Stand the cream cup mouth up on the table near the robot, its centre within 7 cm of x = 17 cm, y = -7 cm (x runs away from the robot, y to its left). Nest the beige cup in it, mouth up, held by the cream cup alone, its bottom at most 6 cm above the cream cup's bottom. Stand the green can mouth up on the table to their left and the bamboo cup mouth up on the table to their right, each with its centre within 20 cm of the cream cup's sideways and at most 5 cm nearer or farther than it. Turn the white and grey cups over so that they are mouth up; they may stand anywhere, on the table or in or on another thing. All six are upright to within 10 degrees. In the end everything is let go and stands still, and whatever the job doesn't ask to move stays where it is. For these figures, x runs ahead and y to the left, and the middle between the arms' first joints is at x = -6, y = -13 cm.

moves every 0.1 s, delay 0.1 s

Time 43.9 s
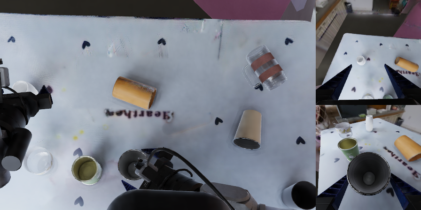C573 R481767288428553545553500585102e591702240 L415723331492567574599500510103e376641245

R504491498
R508479496
R511470494
R511459495
R511453498
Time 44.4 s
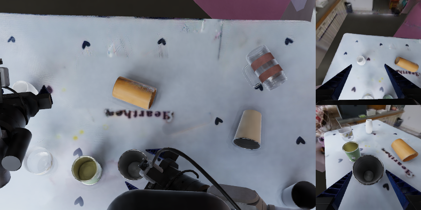C573 R486756286429554545553500585102e596696243 L415723331492567574599500510103e376641245

R501457514
R492466527
R485484540503497496500
R480500544505495491500
R483509548509492484500e465487547
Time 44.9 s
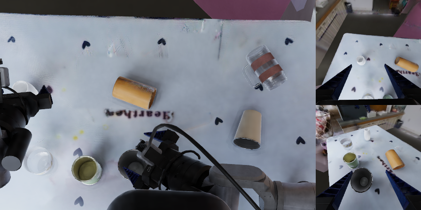C573 R483744297429555544550497586102e596687255 L415723331492567574599500510103e376641245

R487511548510489480500e462480546
R496511550508492483500
R502511552507494487500
R510513550504497493500
R514512549
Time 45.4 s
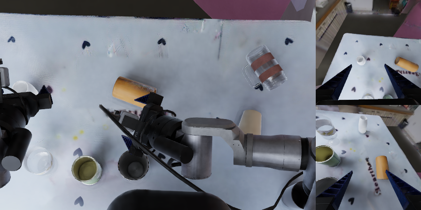C573 R480750323439568541532474591102e581678275 L415723331492567574599500510103e376641245

R517518546
R514521543
R507519528
R502516516
R499509506e495507499
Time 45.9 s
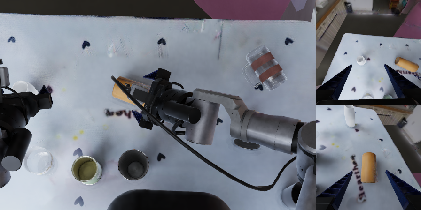C573 R485758339440568542533473591102e576675279 L415723331492567574599500510103e376641245

R501503502
hold
hold
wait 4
R498507502
R496514504500501500500
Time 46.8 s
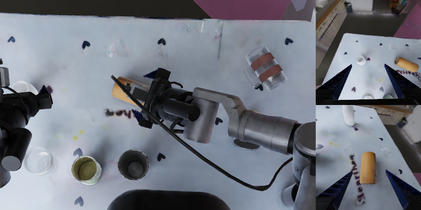C573 R485760340440568542533473591102e573677279 L415723331492567574599500510103e376641245

R494525507499502500500
R493532510500503500500
R494530511
R496526509
R499516508
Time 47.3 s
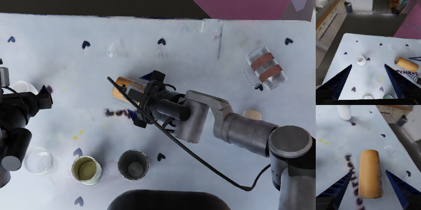C573 R481773344441568543536474590102e564683278 L415723331492567574599500510103e376641245

R500509506
R500504504500501500460
R499501502500500500460
R500500501500500500460
R499499501500500500460
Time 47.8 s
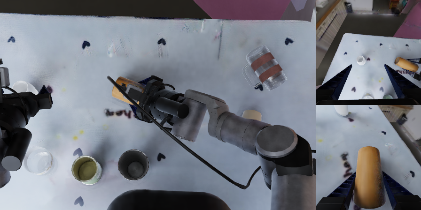C573 R482775345441568544536474590069e560684279 L415723331492567574599500510103e376641245

R499499501500500500460
R499500501500500500460
R499499501501500500460
hold
hold
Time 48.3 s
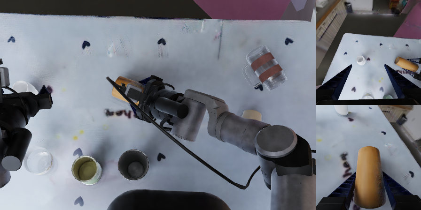C573 R482775345442568544536473589069e560684279 L415723331492567574599500510103e376641245

hold
hold
R500497500499501500490
R500493500498502500490
R501485498491507498490
R502478496485512497490
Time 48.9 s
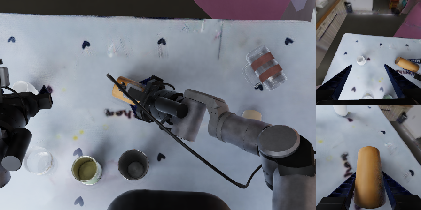C573 R483774344445572542541479589069e561681280 L415723331492567574599500510103e376641245

R504474490483515497490
R509477482481516496490
R512483476481516496490
R513485476481516496490
R515490473481516496490
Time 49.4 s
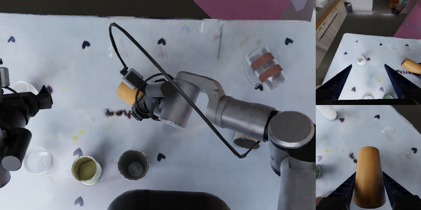C573 R488765336460586530564503577069e563672284 L415723331492567574599500510103e376641245

R514490475481517496490e502496501
R515493473480517496490e501499500
R514494473480517497490
R517496474481517496490
R517495476481517495490
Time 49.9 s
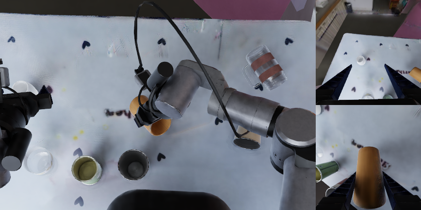C573 R496761319472596504586523546069e564670284 L415723331492567574599500510103e376641245

R517495475480517495490
R516495475481517496490
R516496474481517496490
R518496473480518496490
R517496473480518496490
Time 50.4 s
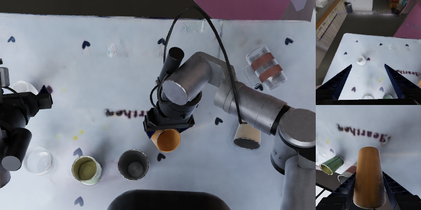C573 R504759306476595480596527512069e565671284 L415723331492567574599500510103e376641245

R517497473480518495490
R517499473480517495490e507515493
R518500473480517496490e509517491
R516503473480518496490
R515506474479518496490
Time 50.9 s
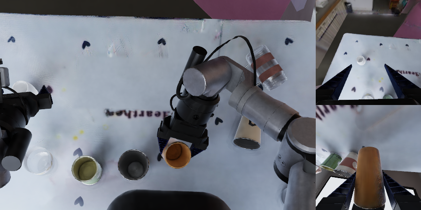C573 R512758291472585455595517473069e568676281 L415723331492567574599500510103e376641245

R512512480480517496490
R509516485482516496490
R504516492489510497490
R502515497495505499490
R500510500498502500490
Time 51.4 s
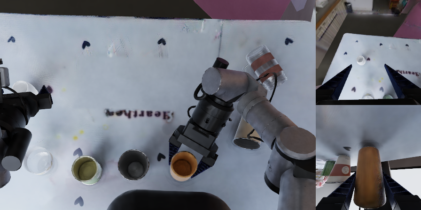C573 R516765283463571440586501449069e565684278 L415723331492567574599500510103e376641245

R501507500
R500503500
hold
hold
hold
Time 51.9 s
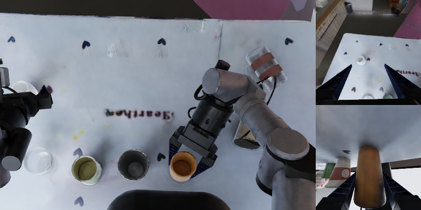C573 R516766283463571440585501448069e562685278 L415723331492567574599500510103e376641245

R500500499500500500535
R500499499500500500535
R500499500500500500530
R499500500500500500510
R500497501500499499500
